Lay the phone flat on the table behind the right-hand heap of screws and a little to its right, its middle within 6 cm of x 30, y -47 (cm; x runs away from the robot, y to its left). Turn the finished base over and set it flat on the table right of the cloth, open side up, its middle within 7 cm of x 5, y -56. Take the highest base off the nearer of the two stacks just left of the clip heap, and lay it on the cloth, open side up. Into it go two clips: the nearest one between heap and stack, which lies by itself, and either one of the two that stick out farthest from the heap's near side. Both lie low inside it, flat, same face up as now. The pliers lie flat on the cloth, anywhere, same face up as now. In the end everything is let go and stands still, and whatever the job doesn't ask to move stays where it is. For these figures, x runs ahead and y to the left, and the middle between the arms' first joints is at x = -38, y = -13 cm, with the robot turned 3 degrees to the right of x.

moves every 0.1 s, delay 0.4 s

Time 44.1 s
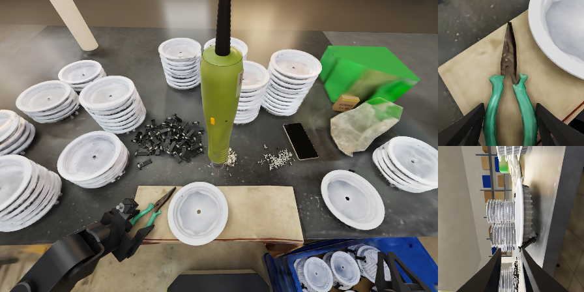C558 R609620247501501600500600499023e605607122 L452629266537579549580500439066e396606175

hold
hold
hold
hold
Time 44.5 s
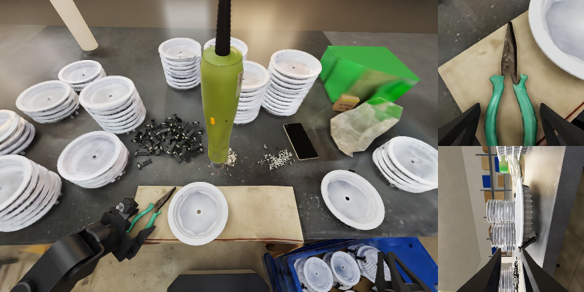C558 R609620247501501600500600499023e605607122 L453629266537579549579500439071e396606175

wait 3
L500490500503501500500
L500481501506502501500
L497475506507499501500
L494474511508495501500
L490481527508484499500
L490490538506475496500
L495496543505473492500
L492500545504471493500
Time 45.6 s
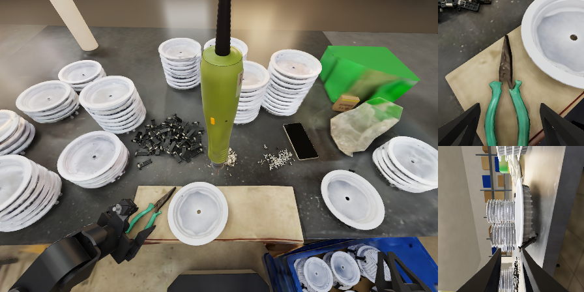C558 R609620247501501600500600499023e605607122 L451621269533575558583507445071e400609177

L487502546503470494496
L491502546504471493500
L490504546503471493500
L493507546502472493500
